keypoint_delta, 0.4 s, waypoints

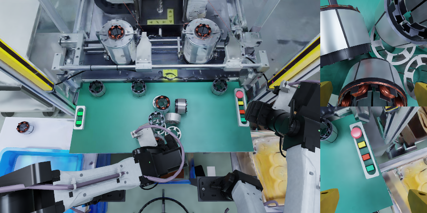R 320 567 176, 16 88 45, 94 0 -34, 74. L -22 699 108, 4 85 53, 89 -27 37, 91. Camera 944, -1 94 34, 100 1 0

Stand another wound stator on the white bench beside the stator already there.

R500500499495500502504500500 L501499501494504495502499496
